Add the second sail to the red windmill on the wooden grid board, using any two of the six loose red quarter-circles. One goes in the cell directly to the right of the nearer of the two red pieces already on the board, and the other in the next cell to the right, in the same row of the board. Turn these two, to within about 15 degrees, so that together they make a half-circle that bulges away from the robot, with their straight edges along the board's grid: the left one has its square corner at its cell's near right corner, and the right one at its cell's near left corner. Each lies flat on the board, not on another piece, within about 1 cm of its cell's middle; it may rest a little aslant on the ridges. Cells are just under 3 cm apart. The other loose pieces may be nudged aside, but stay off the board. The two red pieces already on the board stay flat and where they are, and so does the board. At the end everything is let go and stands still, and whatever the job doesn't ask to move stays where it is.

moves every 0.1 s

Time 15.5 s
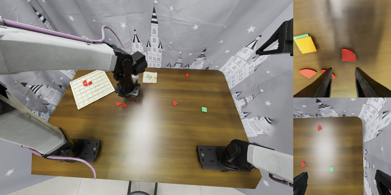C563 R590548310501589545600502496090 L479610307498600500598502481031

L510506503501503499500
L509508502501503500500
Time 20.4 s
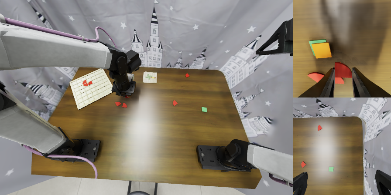C563 R590548310501589545600502496090 L472612311497600498600503492023

L468480519502489499490
L468482519502490499490
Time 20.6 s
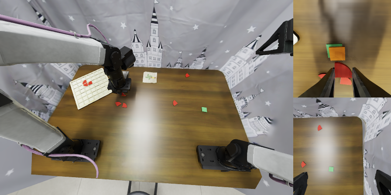C563 R590548310501589545600502496090 L467610314497600498600503499023

L467483519502490499504
L466484519502491499500
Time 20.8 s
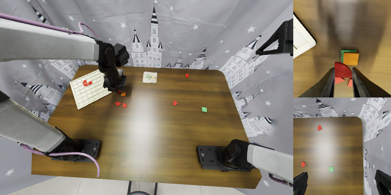C563 R590548310501589545600502496090 L462610317497600497600503506023

L467484519503491499490
L467484520503492499490
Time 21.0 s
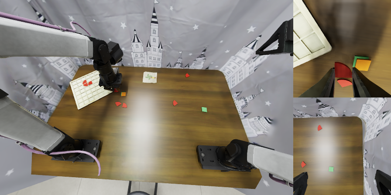C563 R590548310501589545600502496090 L456610319497600497599503512023

L468485520503492499490
L468485522503492499504
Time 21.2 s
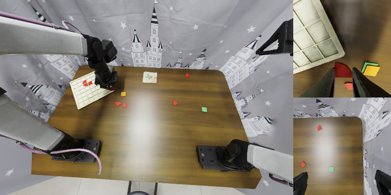C563 R590548310501589545600502496090 L451610322497600497598503518023

L468486523504492499500
L468488522503492499490
